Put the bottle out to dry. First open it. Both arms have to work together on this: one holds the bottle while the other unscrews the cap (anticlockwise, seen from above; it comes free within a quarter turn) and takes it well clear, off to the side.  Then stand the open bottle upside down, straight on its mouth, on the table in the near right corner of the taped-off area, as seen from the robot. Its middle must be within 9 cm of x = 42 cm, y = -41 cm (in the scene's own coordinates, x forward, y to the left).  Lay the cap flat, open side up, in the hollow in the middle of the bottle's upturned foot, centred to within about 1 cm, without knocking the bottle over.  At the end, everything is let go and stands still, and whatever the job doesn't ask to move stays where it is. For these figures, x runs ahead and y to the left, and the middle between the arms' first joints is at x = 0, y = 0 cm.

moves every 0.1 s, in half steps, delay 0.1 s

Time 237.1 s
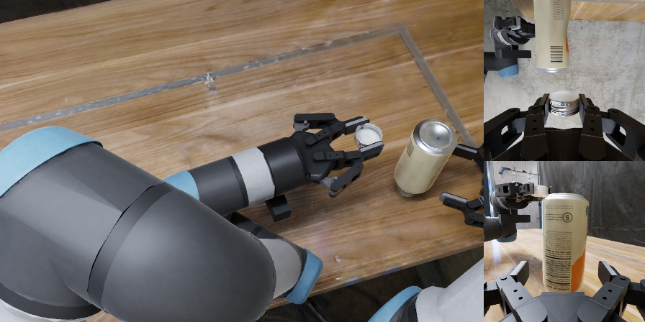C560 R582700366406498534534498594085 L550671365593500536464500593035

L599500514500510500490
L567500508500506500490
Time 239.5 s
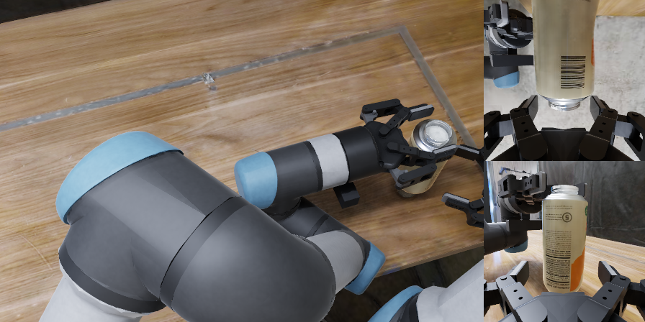C560 R582700365406498534534498594085 L575674369595500531469500595064

hold
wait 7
L494492500500500500521
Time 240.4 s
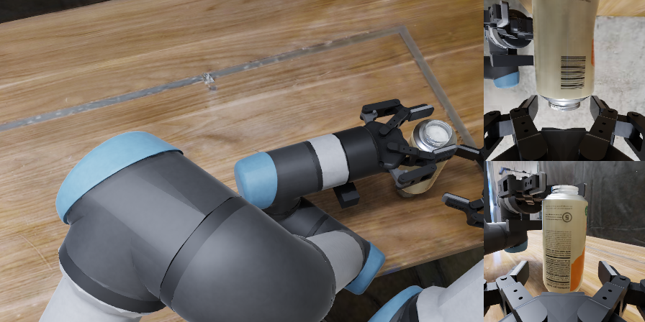C560 R582700365406498534534498594085 L575674369595500531469500595064

L488488498500500500521
L467482491500500500518
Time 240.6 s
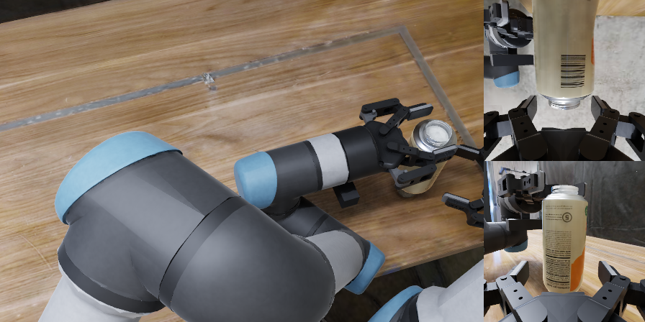C560 R582700365406498534534498594085 L574674369595500531469500595073

L451480483500500500506
L435480480
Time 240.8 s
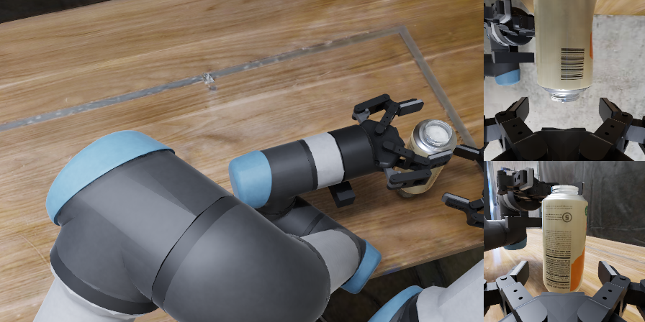C560 R582700365406498534534498594085 L571672368595500531469500595085

L433482480
L446488484
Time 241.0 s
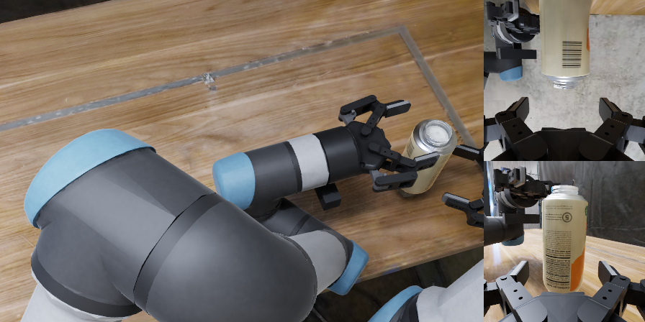C560 R582700365406498534534498594085 L565670366595500531469500595085

L461490489
L482496496
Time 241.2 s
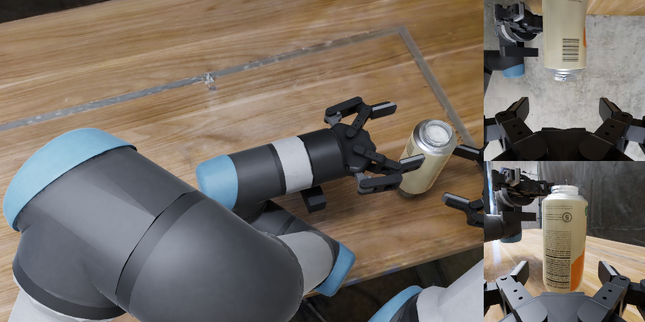C560 R582700365406498534534498594085 L561669364595500531469500595085

L490498499
hold
